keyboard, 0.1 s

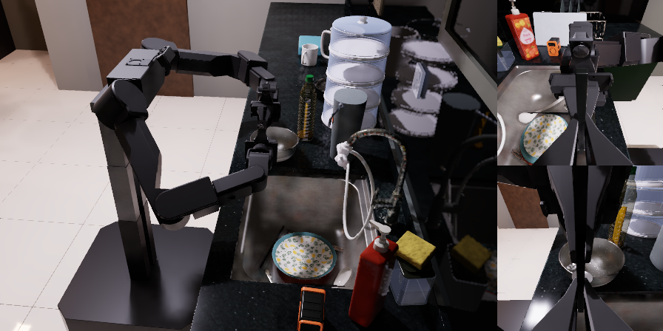R 48 768 1263, 10 17 98, 99 1 -11, 6. L 49 719 1269, -10 29 -95, -99 -1 11, 6. Camera 932, 0 56 83, 100 0 0

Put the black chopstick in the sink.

R> r2 x6 L> z39
